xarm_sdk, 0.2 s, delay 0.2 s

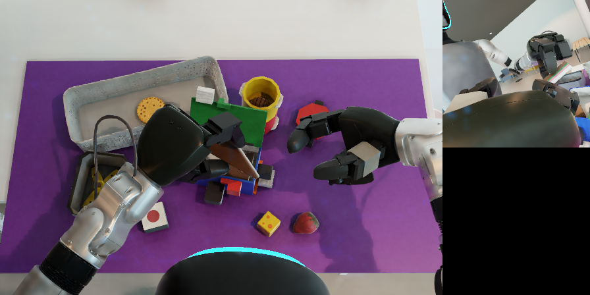R 275 -70 178, -46 85 25, 71 52 -48, 50, tips -32 53 137, -33 111 128, -56 41 57. L 286 26 148, 23 -67 -71, 62 -46 64, 27, tips 2 66 131, 5 100 134, 44 42 57. Camera 13 6 855, 37 4 -93, 8 -100 -1
right.set_servo_cartesian([274.8, -70.4, 178.2, -62.9, -57.2, 5.0])
right.set_gripper_position(453)
right.move_thumb(-31.5, 52.8, 136.7)
right.move_index(-32.7, 111.5, 128.3)
right.move_middle(-56.4, 40.5, 56.8)
left.set_servo_cartesian([286.3, 26.4, 147.8, 138.1, 17.6, 37.9])
left.set_gripper_position(242)
left.move_thumb(2.1, 65.6, 131.5)
left.move_index(4.6, 99.8, 134.2)
left.move_middle(43.5, 42.3, 57.2)

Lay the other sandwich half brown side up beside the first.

right.set_servo_cartesian([276.8, -71.4, 179.2, -63.2, -57.5, 4.7])
right.set_gripper_position(505)
right.move_index(-32.5, 110.8, 128.3)
left.set_servo_cartesian([309.8, 38.6, 124.5, 153.0, 28.1, 72.8])
left.set_gripper_position(0)
left.move_index(4.7, 100.0, 134.3)
